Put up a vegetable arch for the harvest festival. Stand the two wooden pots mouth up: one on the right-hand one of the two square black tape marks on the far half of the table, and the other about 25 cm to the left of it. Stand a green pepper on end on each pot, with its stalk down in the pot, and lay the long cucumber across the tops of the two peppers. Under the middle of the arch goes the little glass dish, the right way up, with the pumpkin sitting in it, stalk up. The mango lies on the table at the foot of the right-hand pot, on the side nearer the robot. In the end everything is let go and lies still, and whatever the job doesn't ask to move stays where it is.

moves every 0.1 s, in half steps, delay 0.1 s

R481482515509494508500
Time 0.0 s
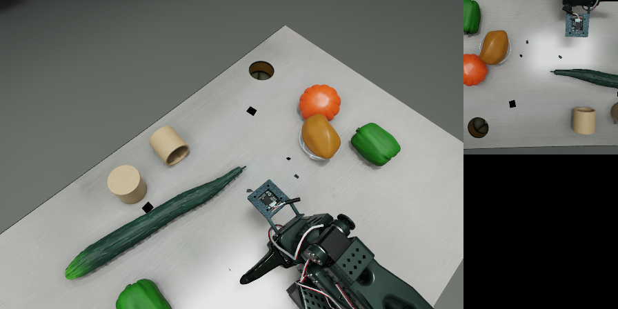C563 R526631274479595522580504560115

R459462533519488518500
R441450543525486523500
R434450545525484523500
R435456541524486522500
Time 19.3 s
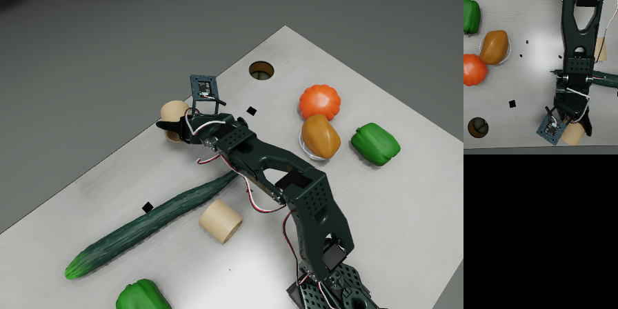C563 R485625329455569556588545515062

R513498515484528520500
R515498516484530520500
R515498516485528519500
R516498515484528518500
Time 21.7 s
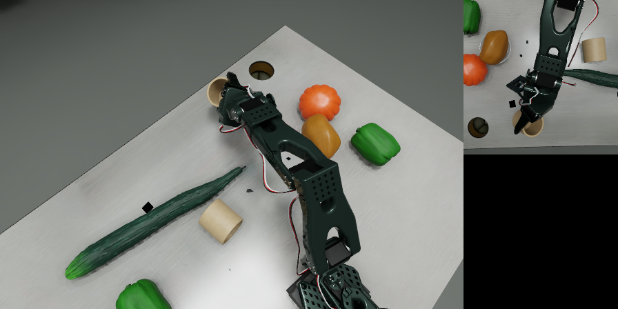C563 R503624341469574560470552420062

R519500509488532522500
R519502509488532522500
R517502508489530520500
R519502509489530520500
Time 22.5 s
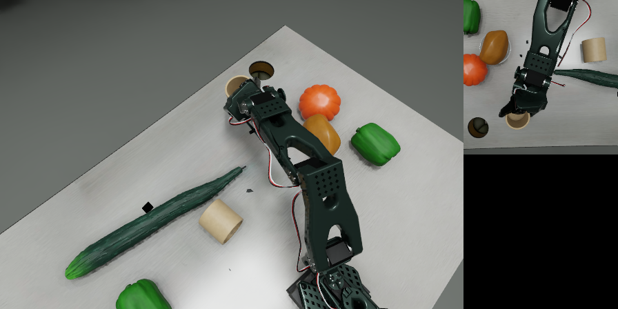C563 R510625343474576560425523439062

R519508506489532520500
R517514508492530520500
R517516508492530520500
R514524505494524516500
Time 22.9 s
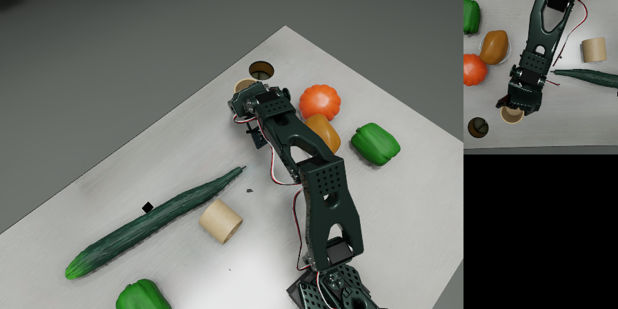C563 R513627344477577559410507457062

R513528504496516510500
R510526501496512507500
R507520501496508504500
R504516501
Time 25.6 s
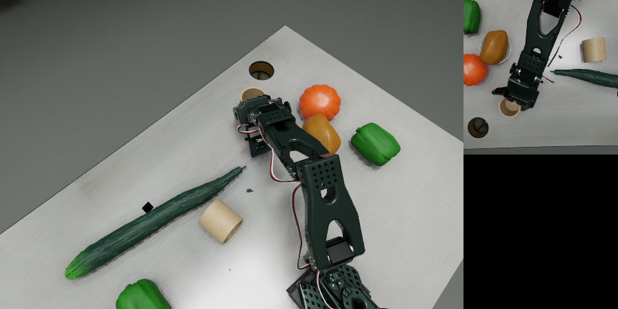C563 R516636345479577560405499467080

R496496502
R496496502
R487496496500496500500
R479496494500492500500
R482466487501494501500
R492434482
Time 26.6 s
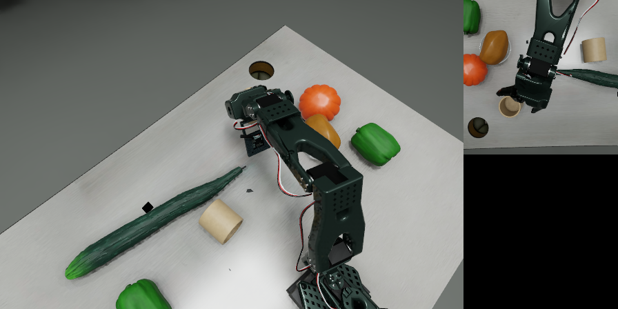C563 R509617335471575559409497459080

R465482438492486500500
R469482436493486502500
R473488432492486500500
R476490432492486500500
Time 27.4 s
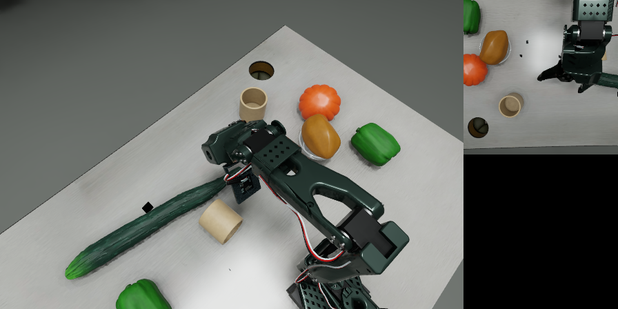C563 R500613307459581543419490442080

R501506425490484499500
R503508426490484499500
R507512428491484498500
R513516433491484498500
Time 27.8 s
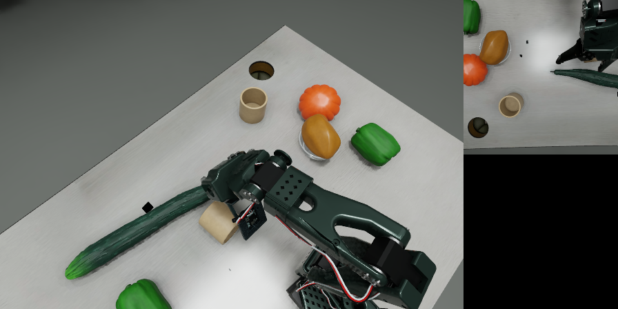C563 R500614292455583533426486435080

R515516443493486499500
R510512457496488499500
R506516467494490497500
R506518473496492499500
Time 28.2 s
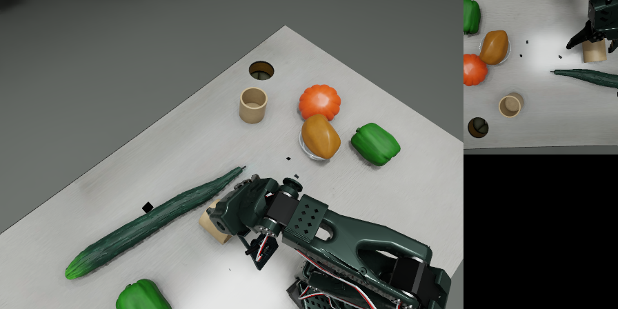C563 R502616283454585526431484429080

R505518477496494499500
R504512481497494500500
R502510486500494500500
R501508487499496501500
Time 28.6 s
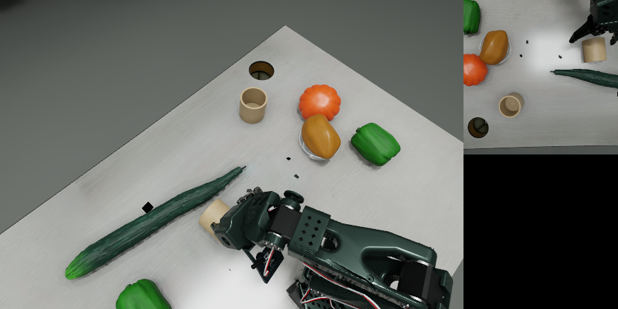C563 R504620279454586522433483427080

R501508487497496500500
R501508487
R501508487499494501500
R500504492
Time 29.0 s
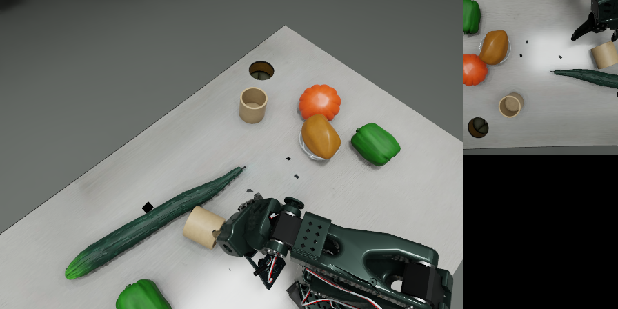C563 R504621276454586520435482426080

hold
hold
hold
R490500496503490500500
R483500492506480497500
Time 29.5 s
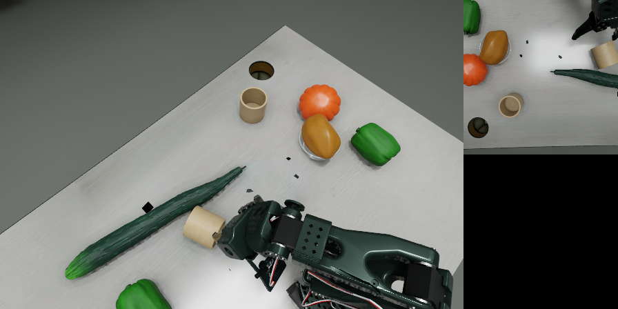C563 R503621276452586520437482425080

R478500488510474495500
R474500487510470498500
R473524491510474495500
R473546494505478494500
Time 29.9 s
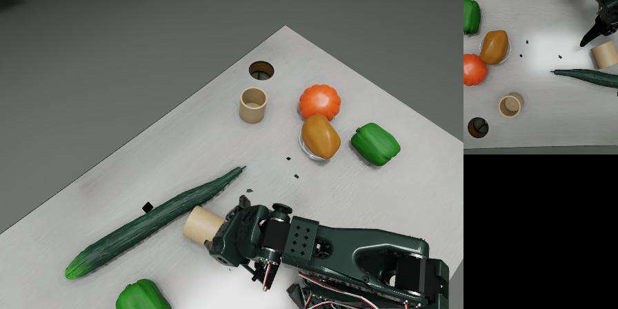C563 R498623274451586516452489413080

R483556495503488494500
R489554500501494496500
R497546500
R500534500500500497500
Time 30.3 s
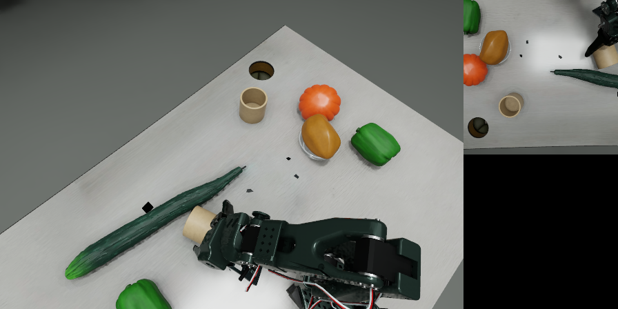C563 R495633274451586515457491410080

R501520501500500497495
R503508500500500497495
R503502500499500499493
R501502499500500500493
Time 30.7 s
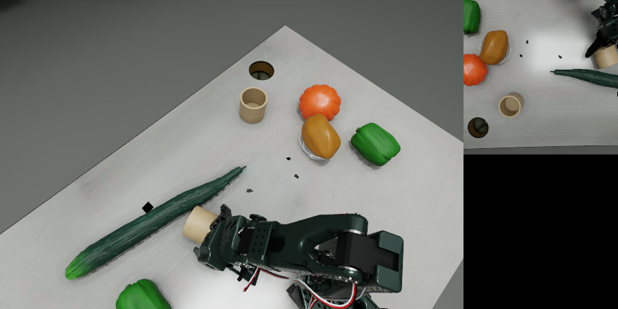C563 R495635274452586515457491410075

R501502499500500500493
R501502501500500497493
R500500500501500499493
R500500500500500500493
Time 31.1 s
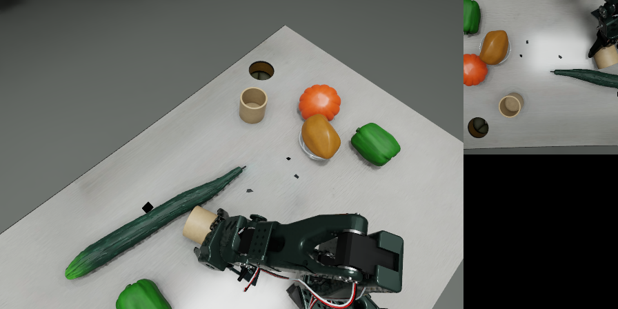C563 R495635274451586515457491410066

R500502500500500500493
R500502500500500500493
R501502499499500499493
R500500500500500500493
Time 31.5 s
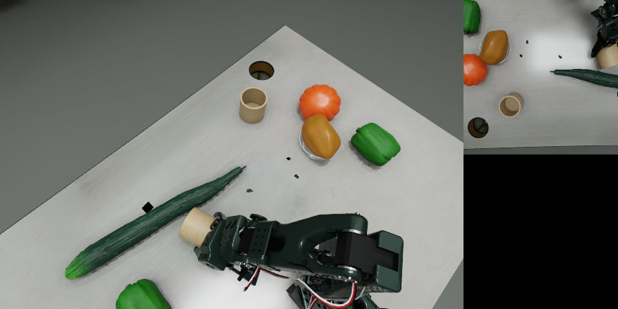C563 R495636274452586515457491410058

R500500500500498500493
R500500500500500500495
R500500500500500500495
R494478500500500503507
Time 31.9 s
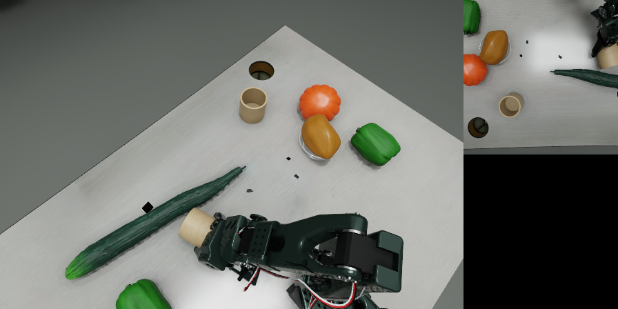C563 R495636274452586515457491410058

R489458503502500504500
R492444503
R494434503502500507500
R496458502502500507500
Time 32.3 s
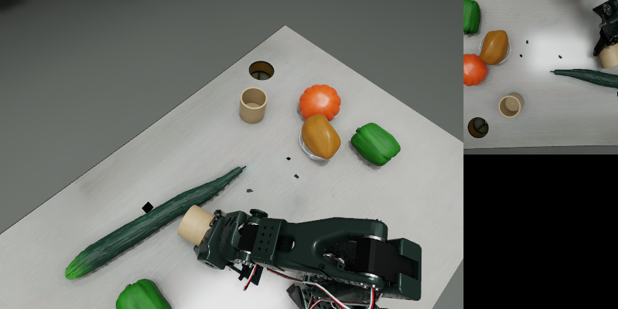C563 R496628273454588514457492410058

R493482502502500507500
R496492502
R496492502
R497494503
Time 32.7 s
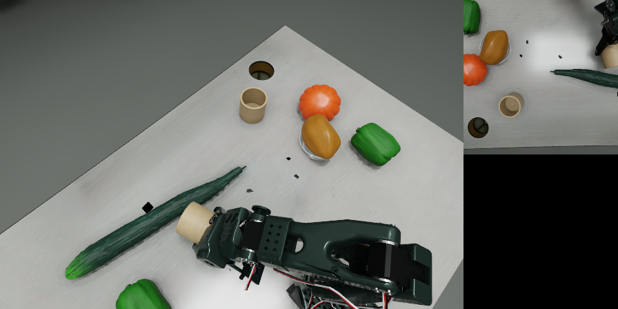C563 R495626274453587514457491410058

R496494502
R496494502
R499496501
hold
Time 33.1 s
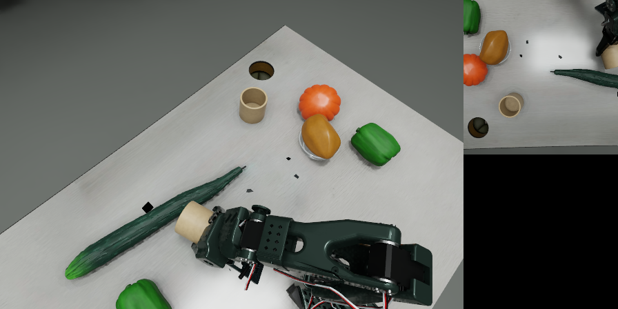C563 R495625274451586515457491410058

hold
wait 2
R496500507507492498500
R491500513513484498500
R485498516518476498500
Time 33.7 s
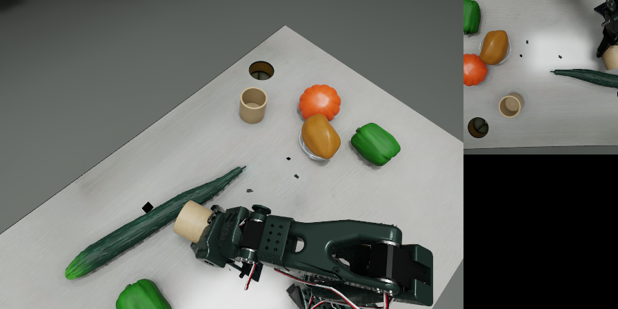C563 R494625274451586515464496407058

R484496518523472499500
R481492518523472502500
R484494518523474499500
R484494518523474499500
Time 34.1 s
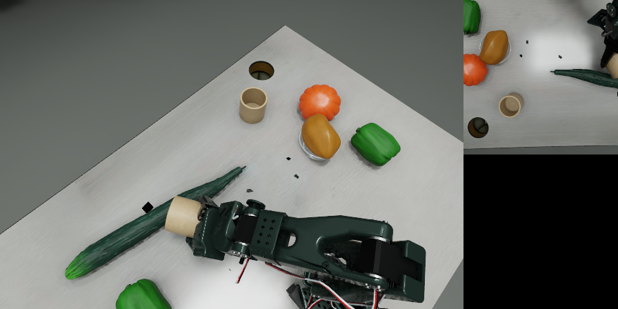C563 R491624277449584518486512402058

R482492519524474500500
R482492519525474499500
R482494519524474498500
R482494519524474498500
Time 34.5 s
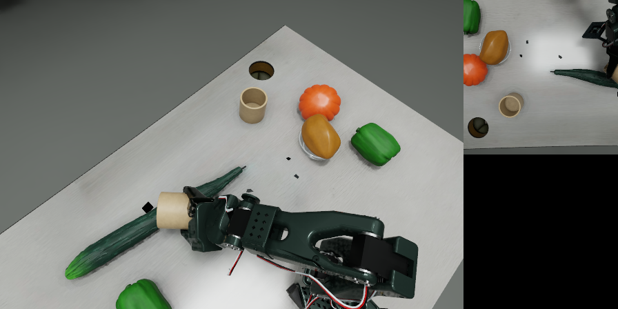C563 R487623280446582520508529405058

R482494519525474499500
R485494519525476499500
R485494519525476496500
R485494519527476498500
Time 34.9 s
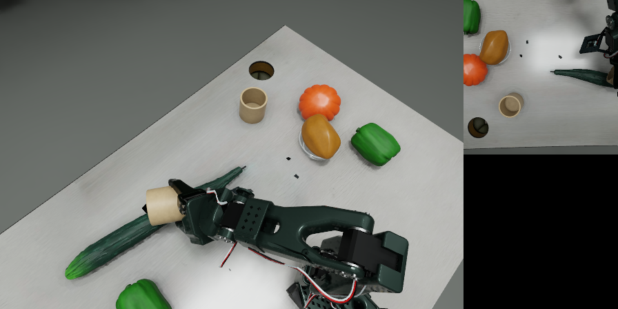C563 R484622284443579523528545415058

R485494519527476498500
R487496520527476495500
R485494522528476496500
R487496520527478498500
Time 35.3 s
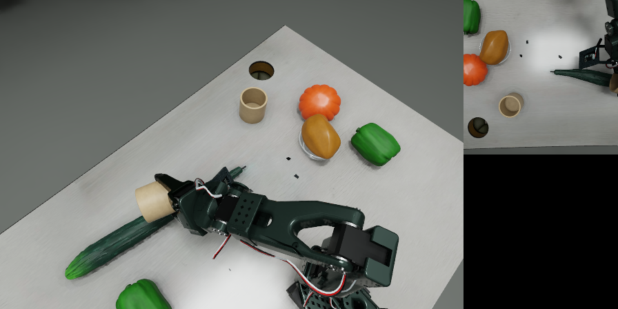C563 R481621287441576527546559433058

R487496520527478495500
R487496520527478495500
R487496520528478496500
R488496519528478493500
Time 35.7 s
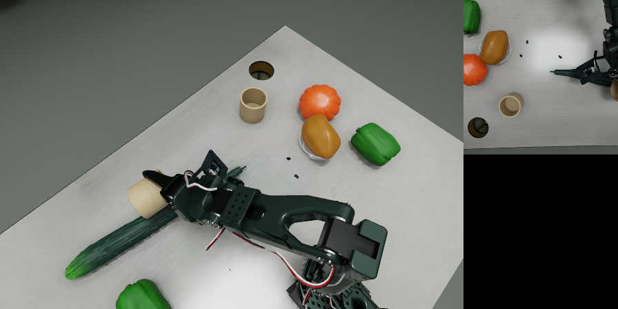C563 R479620290439573530559567456058

R489496520528478493500
R489498520530478495500
R489498520528480493500
R489498520528480493500
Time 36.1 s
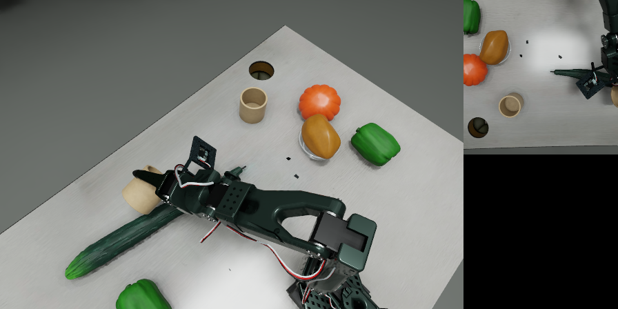C563 R477620293438571533569570482058

R491498522528480493500
R491498522529480492500
R491498522529480492500
R492500520529482492500
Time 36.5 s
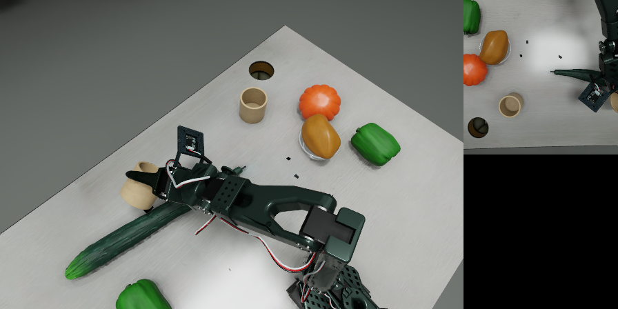C563 R475620297436568537575566509058

R494500521529482492500
R494500521529482492500
R492500523531482490500
R494502521531482490500
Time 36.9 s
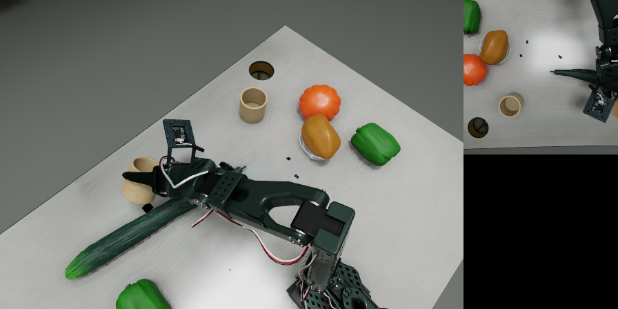C563 R473621300435564540576555534058

R494502521531482490500
R495504520529484489500
R497504521529484489500
R497504521529484489500
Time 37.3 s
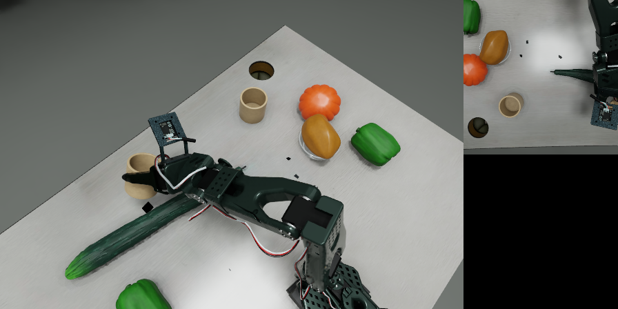C563 R472622304434561544573539556058

R495504523529484489500
R495506523532484489500
R498510523531484487500
R499514521529486486500
